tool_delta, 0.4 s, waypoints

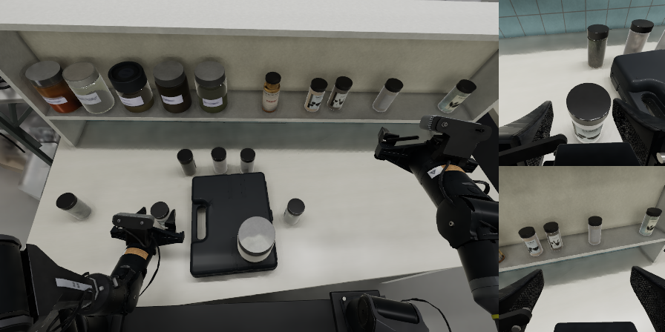R 333 388 303, 16 40 90, 98 2 -18, 99. L -214 620 224, 4 48 88, 100 3 -6, 69. Camera 694, 3 86 52, 100 -3 0

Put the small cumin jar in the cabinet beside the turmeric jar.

R500500500500500500501 L497506512500500498501
